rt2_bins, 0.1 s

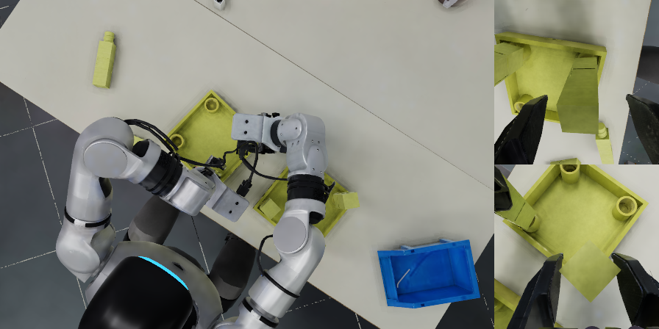R 317 36 114, -27 51 -82, 88 47 0, 42. L 200 49 123, 13 2 -99, -99 5 -12, 69. Camera 228 -22 1043, 4 3 -100, 55 -83 0

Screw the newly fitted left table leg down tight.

0 128 128 128 128 128 128 255 130 128 127 141 133 130 39
